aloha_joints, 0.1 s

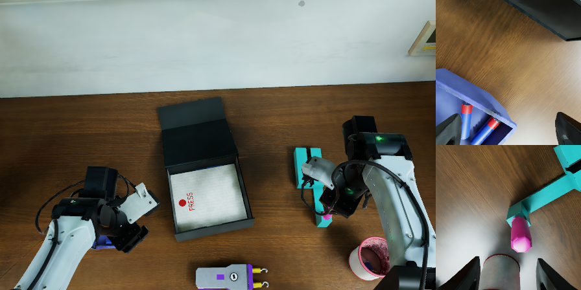R joints -5 101 88 -79 -4 -57, 318 -265 161, -3 7 -100, 80 -60 -6, 41. L joints -4 89 58 -49 10 44, 298 198 97, 15 -19 -97, -76 -65 1, 67. Camera 60 -7 941, 47 0 -88, -3 -100 -1
[-0.076, 1.549, 1.014, -0.855, 0.176, 0.763, 0.65, -0.080, 1.770, 1.532, -1.373, -0.062, -1.000, 0.40]

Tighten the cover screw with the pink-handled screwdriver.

[-0.076, 1.549, 1.014, -0.855, 0.176, 0.763, 0.64, -0.082, 1.771, 1.513, -1.334, 0.007, -1.062, 0.41]
